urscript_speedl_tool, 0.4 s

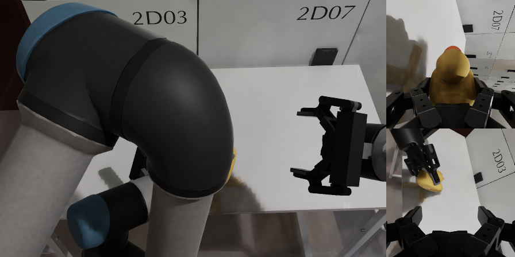R 173 553 358, -52 67 54, 12 -57 81, 85. L 54 699 394, 78 32 54, 27 -95 17, 64. Camera 769, 0 82 57, 100 0 0

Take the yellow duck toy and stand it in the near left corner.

speedl(in_tool([0.000, 0.000, 0.000, 0.00, 0.00, 0.00]), a=5) # right
rq_move(0) # right
speedl(in_tool([0.000, 0.000, 0.000, 0.01, 0.00, 0.00]), a=5) # left
rq_move(183) # left
